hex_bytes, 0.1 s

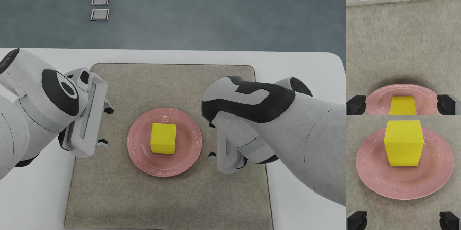R 104 762 331, -50 87 3, 7 1 100, 78. L -167 726 352, 50 87 -4, 8 0 100, 78. Camera 868, 0 88 47, 100 0 0

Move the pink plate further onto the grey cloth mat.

8028018568008008000008067FC8A7800800800000
